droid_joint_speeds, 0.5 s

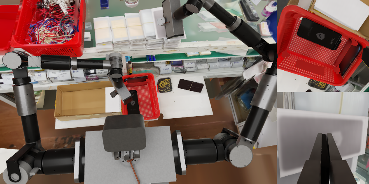R joints 25 65 13 -82 90 91 -40, 574 -184 522, 49 18 -85, 85 11 52, 0. L joints -32 91 14 -97 63 -75 -28, 322 37 291, 7 1 -100, 88 47 7, 82. Camera -33 -34 1250, 36 -2 -93, -7 -100 -1

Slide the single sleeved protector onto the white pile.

[0.01, 0.04, -0.04, 0.17, -0.03, 0.08, -0.10, 1.00, 0.00, 0.00, 0.00, 0.00, 0.00, 0.00, 0.00, 0.00]
